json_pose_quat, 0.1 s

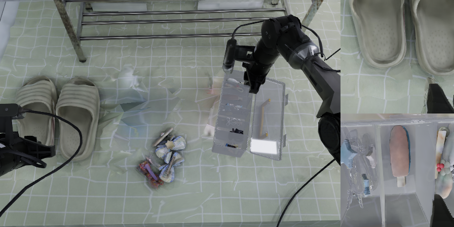R 466 -171 61, 12 3 -99, 97 -23 11, 20. L 237 336 168, 50 0 -86, 2 -100 1, 20. Camera 9 49 761, 45 0 -89, -1 -100 0
{"right": {"position": [0.466, -0.171, 0.061], "rotation": [0.023, 0.784, 0.618, 0.057], "gripper": 0.020}, "left": {"position": [0.237, 0.336, 0.168], "rotation": [0.002, 0.965, 0.009, 0.261], "gripper": 0.020}}

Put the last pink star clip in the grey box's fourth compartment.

{"right": {"position": [0.460, -0.167, 0.081], "rotation": [0.026, 0.786, 0.614, 0.066]}, "left": {"rotation": [0.001, 0.965, 0.008, 0.262], "gripper": 0.019}}
